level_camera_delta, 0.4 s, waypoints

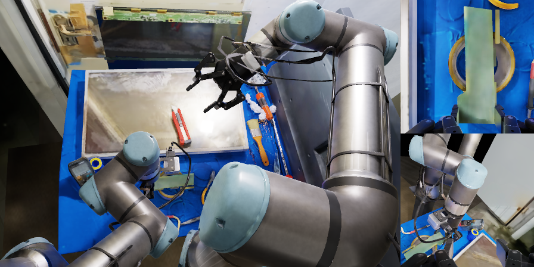R 61 645 373, -73 53 -44, -67 -40 63, 64. L -64 918 229, 0 100 0, 11 1 -99, 50. Camera 975, 9 91 40, 99 -10 0

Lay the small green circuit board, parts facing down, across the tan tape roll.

R500500500500500500501 L500503500500500500479
